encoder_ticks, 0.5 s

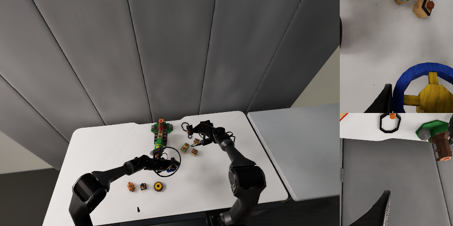R joints -2 99 -65 70 23 105, 479 -227 224, 72 34 -61, -31 94 15, 90. L joints -43 107 -65 -54 20 6, 290 -72 129, 19 -65 -74, -9 -76 64, 78. Camera -75 -47 1007, 65 -4 -76, -9 -100 -3
2026,3176,1309,2848,2312,3246,90,1560,3265,1310,1436,2278,2116,78

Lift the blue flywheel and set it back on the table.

2020,3186,1304,2853,2300,3235,91,1427,3289,1458,2038,1885,1891,38
